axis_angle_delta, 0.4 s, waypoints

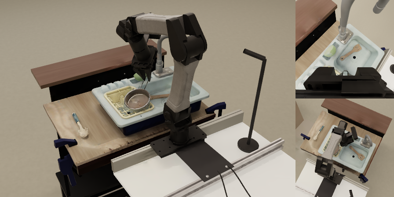R 252 -11 151, 20 -41 -89, -78 -62 11, 17. Camera -832 593 911, 72 -40 -57, -49 -87 0

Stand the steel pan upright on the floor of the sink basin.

position: -0.2 -3.5 1.2; rotation: 0.56 -0.21 -0.80 21.6; gripper: 0.0
